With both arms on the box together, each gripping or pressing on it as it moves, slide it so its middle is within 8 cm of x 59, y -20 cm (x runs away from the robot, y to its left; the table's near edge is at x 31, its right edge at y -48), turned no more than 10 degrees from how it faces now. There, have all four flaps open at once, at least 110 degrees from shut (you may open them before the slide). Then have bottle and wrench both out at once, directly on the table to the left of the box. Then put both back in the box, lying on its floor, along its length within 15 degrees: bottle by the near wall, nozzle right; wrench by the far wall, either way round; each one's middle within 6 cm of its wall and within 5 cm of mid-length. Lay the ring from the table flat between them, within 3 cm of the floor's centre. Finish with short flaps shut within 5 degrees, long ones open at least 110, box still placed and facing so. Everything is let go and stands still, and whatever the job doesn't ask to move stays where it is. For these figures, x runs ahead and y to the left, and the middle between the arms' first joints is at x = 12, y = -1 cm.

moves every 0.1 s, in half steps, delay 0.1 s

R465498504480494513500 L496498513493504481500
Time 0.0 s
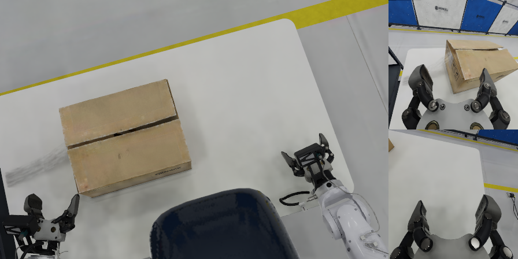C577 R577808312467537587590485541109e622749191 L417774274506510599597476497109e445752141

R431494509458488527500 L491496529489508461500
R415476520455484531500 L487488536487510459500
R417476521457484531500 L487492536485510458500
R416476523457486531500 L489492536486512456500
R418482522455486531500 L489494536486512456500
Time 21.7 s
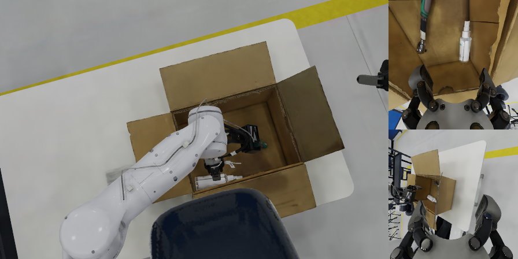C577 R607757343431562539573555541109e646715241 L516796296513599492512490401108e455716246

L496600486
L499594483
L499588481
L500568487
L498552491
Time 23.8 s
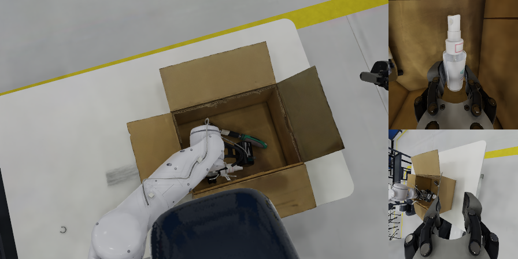C577 R607757343431562539573555541047e646715241 L515825292511599491511490401041e464727243

L499498502500500500484
L499498502500500500484
L500498500
L502470501
L502442501
L503400503
L504376501
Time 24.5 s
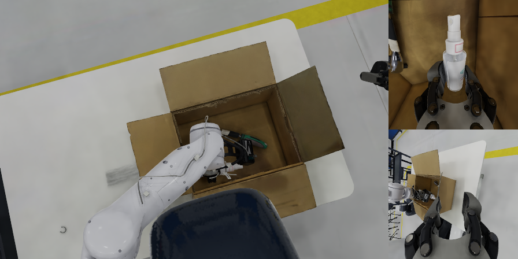C577 R607757343431562539573555541046e646715241 L515817292510599490512489401041e460724244

L505364504
L506366502
L475376501502492499490
L446386499504484499490
L401428496506472502490e401438475
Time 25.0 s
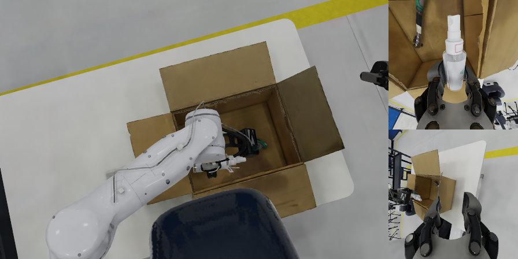C577 R607757343431562539573555541046e646714241 L511785292511599491517490402041e446710246

L379462491506464502490e393446460
R460500488504492493500 L355488490505460506490
R417498477510484486500 L360490487503460503490
R393500466511478484500 L362494486503460503490
R394502464509478484500 L364496488505460504490
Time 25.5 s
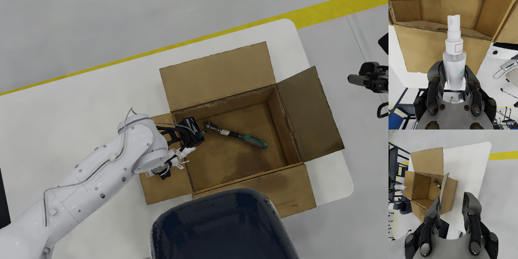C577 R597757341433564537573549548046e647714240 L479777290511599500549494413041e421700234

R393500466510480482500 L367510490503466503490e435482432
R392496470511480483500 L370524488504470501490e446488436
R390498469513478485500 L372544487501474502490
R390502469513476485500 L377556486501478502490
R393514468513474483500 L383564488499482502490
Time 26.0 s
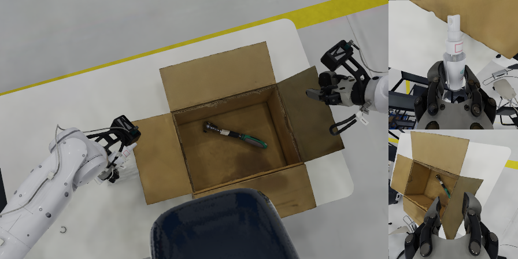C577 R572758333438571532570532564046e644716243 L446782289508599506571499430041e407699218

R397522469516474482500 L381566487499482502490
R405538469516472480500 L383568488502480501490
R411548471515472479500 L383570488500480500490
R414556472515472479500 L407586489499484502490
R416558473515470477500 L431600492499488502490e511554503
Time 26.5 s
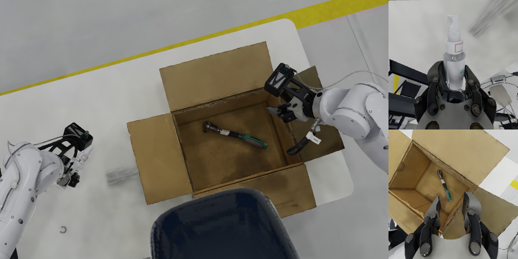C577 R550768327446579530557509581046e635726250 L417798287507599509581500442041e403705211

R419560470515470477500 L468608488e519562512
R419560472515470477500 L491606495
R421562472515472477500 L502584499
R421562472515472477500 L497566495
R449536481508482488500 L495540494
